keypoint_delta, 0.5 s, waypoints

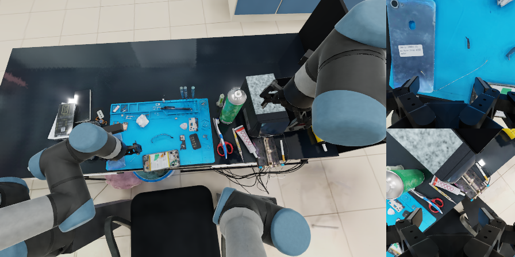R 248 466 199, 0 100 -4, 78 -3 -62, 85. L -273 717 121, 0 100 0, 96 0 28, 85. Camera 755, 0 95 32, 100 0 0

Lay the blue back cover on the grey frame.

R500500500 L429507526506500497495500503
